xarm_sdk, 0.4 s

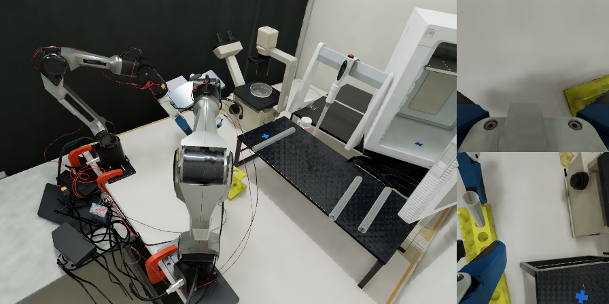R 259 29 188, 34 48 -81, 94 -13 32, 41. L 287 209 70, 50 -18 -85, -21 -97 8, 142. Camera -196 -567 761, 51 54 -67, 77 -63 7
right.set_servo_cartesian([259.2, 28.6, 187.9, 158.5, -29.4, 93.1])
right.set_gripper_position(243)
left.set_servo_cartesian([286.6, 209.0, 70.0, 174.6, -31.7, -9.2])
left.set_gripper_position(850)

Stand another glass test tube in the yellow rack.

right.set_servo_cartesian([275.6, -5.4, 182.3, 152.8, -12.1, 108.5])
right.set_gripper_position(250)
left.set_servo_cartesian([279.2, 212.6, 61.9, 175.7, -30.0, -10.5])
